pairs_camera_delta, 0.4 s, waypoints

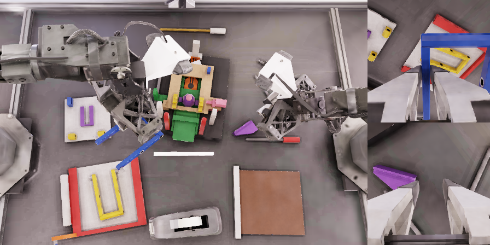R 194 -33 761, -37 0 93, 61 -75 25, 24. L -109 -6 625, -11 39 91, 66 72 -22, 8. Camera 798, 1 -30 -96

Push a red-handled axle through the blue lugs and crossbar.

R: position x=+73 y=+19 z=+7 rotation rx=+2.3 ry=+4.1 rz=+20.0 grip=+1 | L: position x=+77 y=-115 z=+51 rotation rx=-3.7 ry=-10.4 rz=-24.2 grip=-8
